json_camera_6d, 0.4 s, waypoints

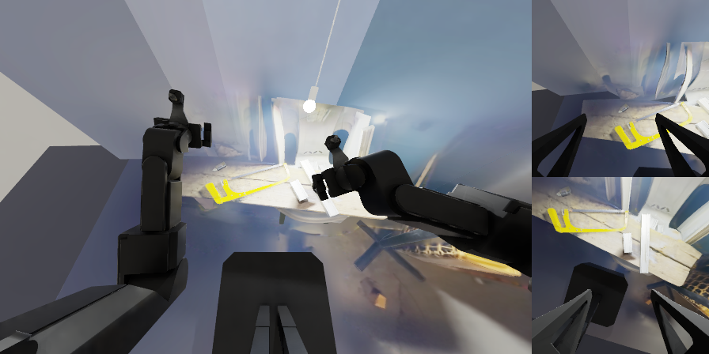R 180 18 453, -9 19 98, 95 -29 14, 86. L -234 -152 502, -7 -44 89, 99 8 12, 99. Base. Camera 794, -2 -50 -87
{"right": {"position": [0.180, 0.018, 0.453], "rotation": [-0.313, -0.938, 0.150, 0.945, -0.293, 0.143], "gripper": 0.086}, "left": {"position": [-0.234, -0.152, 0.502], "rotation": [0.123, -0.892, -0.435, 0.990, 0.077, 0.121], "gripper": 0.099}, "base": [0.000, 0.000, 0.000]}

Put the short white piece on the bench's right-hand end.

{"right": {"position": [0.180, 0.018, 0.453], "rotation": [-0.313, -0.938, 0.150, 0.946, -0.293, 0.143], "gripper": 0.087}, "left": {"position": [-0.234, -0.152, 0.503], "rotation": [0.122, -0.893, -0.433, 0.990, 0.077, 0.121], "gripper": 0.099}, "base": [0.019, -0.006, 0.010]}
